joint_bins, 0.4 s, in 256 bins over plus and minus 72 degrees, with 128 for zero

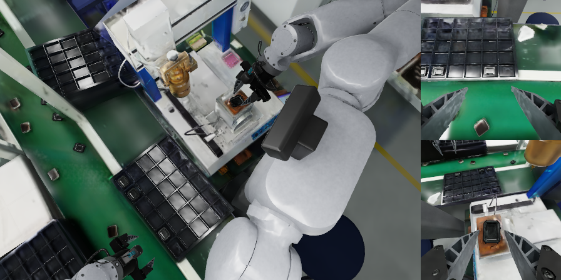R joints -17 20 -23 -141 41 24 21, 210 -196 191, 29 48 -83, 86 -52 0, 46. L joints 76 -2 -37 -95 -8 -21 -57, 223 365 85, -13 -39 -91, -95 30 0, 81. Camera 97 167 1010, 14 -23 -96, -85 -52 0

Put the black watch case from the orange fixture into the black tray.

127 126 126 130 128 127 126 134 128 128 128 128 128 128 128 255
